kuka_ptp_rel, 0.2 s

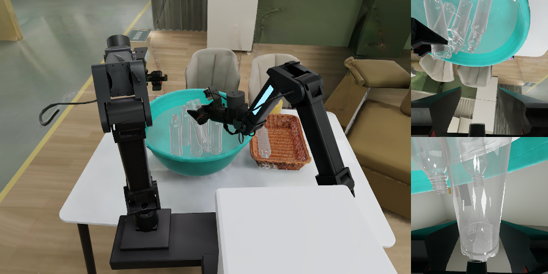R joints 34 128 63 55 -21 6, 434 118 264, 56 81 -17, -79 59 19, 49. L joints 13 78 64 -32 26 13, 382 259 392, 70 -30 -65, 26 95 -15, 55. Camera -466 128 847, 78 -5 -62, -5 -100 1

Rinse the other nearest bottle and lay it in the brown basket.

R: PTP_REL {A1 -0.09, A2 2.64, A3 -0.74, A4 3.19, A5 -0.10, A6 -0.01}
R: GRIP(7.8)
L: PTP_REL {A1 -0.34, A2 1.25, A3 1.36, A4 -1.26, A5 -0.92, A6 1.75}
L: GRIP(55.7)
